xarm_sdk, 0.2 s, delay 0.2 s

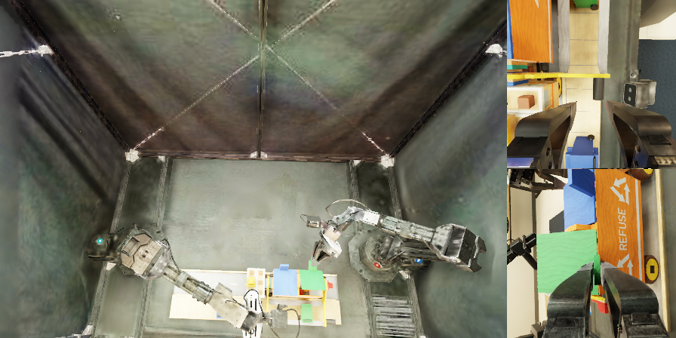R -60 -194 175, -66 56 -49, 59 0 -80, 6. L -229 -4 121, 2 -24 -97, -100 -1 -2, 36. Camera -224 7 1240, 44 1 -90, 3 -100 0
right.set_servo_cartesian([-59.6, -194.3, 175.2, -121.6, -19.4, 61.3])
right.set_gripper_position(90)
left.set_servo_cartesian([-229.4, -4.3, 120.8, -179.0, -14.0, -89.7])
left.set_gripper_position(560)

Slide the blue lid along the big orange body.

right.set_servo_cartesian([-64.0, -187.1, 188.3, -139.5, -28.7, 67.9])
right.set_gripper_position(0)
left.set_servo_cartesian([-237.8, -3.4, 132.7, -180.2, -15.0, -90.1])
left.set_gripper_position(562)
